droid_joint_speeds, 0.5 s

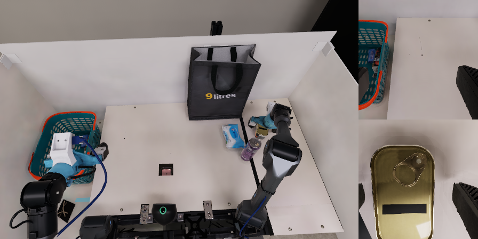R joints -27 118 -89 2 51 -7, 424 -481 187, 24 -9 -97, -32 -95 0, 95. L joints -1 43 -67 -1 68 0, 217 285 483, 77 -1 -64, 0 -100 2, 95. Camera -87 -21 1114, 54 -2 -84, -5 -100 -1

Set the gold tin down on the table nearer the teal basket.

[0.00, 0.00, 0.01, 0.00, -0.01, 0.00, 0.00, 0.00, 0.00, 0.00, 0.00, 0.00, 0.00, 0.00]
